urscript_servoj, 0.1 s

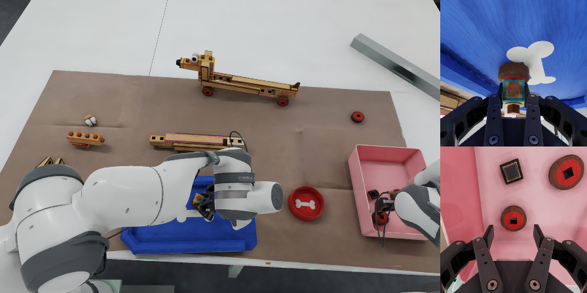R joints 13 -32 -42 -158 -28 128 -5, 322 -563 72, -1 0 -100, 1 -100 0, 65. L joints -46 18 -19 -116 34 98 25, 330 72 43, 19 64 -75, -96 27 -2, 32. Camera 0 -1 975, 51 1 -86, 6 -100 2
servoj([0.2254, -0.5656, -0.7406, -2.7568, -0.4887, 2.2379, -0.0905]) # right
rq_move(66) # right
servoj([-0.8076, 0.3141, -0.3361, -2.0280, 0.6016, 1.7105, 0.4434]) # left
rq_move(163) # left

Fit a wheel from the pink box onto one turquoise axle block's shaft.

rq_move(64) # right
servoj([-0.8047, 0.3940, -0.3373, -1.9556, 0.5515, 1.6281, 0.4873]) # left
rq_move(255) # left
